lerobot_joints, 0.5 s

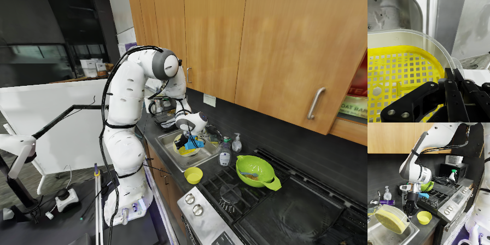R joints 7 18 16 -143 51 143 -114, 340 254 117, -30 48 -82, -95 -7 30, 6. Camera 3 -529 763, 40 79 -46, 88 -47 -5
{"j1.pos": 7.4, "j2.pos": 18.0, "j3.pos": 15.8, "j4.pos": -143.4, "j5.pos": 51.4, "j6.pos": 142.6, "j7.pos": -113.6, "grip.pos": 7}

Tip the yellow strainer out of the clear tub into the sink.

{"j1.pos": 7.4, "j2.pos": 35.7, "j3.pos": 19.2, "j4.pos": -131.4, "j5.pos": 57.7, "j6.pos": 148.2, "j7.pos": -121.1, "grip.pos": 0}
